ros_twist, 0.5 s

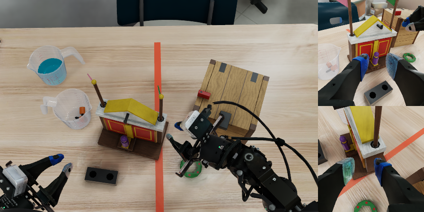R 275 -31 148, 53 71 -47, 80 -60 1, 26. L 194 194 183, 73 -67 -9, -67 -74 9, 24. Camera 1 2 865, 43 0 -90, 0 -100 0

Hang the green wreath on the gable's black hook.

right_twist: {linear: {x: -0.103, y: -0.036, z: -0.044}, angular: {x: -0.26, y: 0.12, z: -0.10}}
right_gripper: {position: 0.026}
left_twist: {linear: {x: 0.000, y: 0.000, z: 0.000}, angular: {x: 0.00, y: 0.00, z: 0.00}}
left_gripper: {position: 0.025}
